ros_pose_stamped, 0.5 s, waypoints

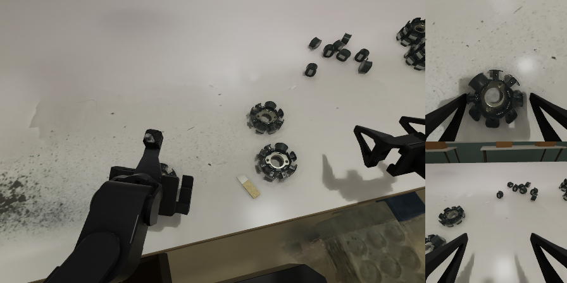R 441 -226 112, 93 1 -38, 0 -100 0, 99. L 448 224 26, 44 -10 -89, -33 -94 -5, 100. Camera 292 147 460, 47 -11 -88, -21 -98 1
right_pose: {position: {x: 0.4414, y: -0.2256, z: 0.1120}, orientation: {x: -0.830, y: -0.001, z: -0.557, w: 0.003}}
right_gripper: {position: 0.0989}
left_pose: {position: {x: 0.4485, y: 0.2242, z: 0.0262}, orientation: {x: 0.958, y: -0.167, z: 0.231, w: 0.012}}
left_gripper: {position: 0.0995}

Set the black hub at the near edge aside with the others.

left_pose: {position: {x: 0.4485, y: 0.2244, z: 0.0256}, orientation: {x: 0.959, y: -0.167, z: 0.231, w: 0.013}}
left_gripper: {position: 0.0702}
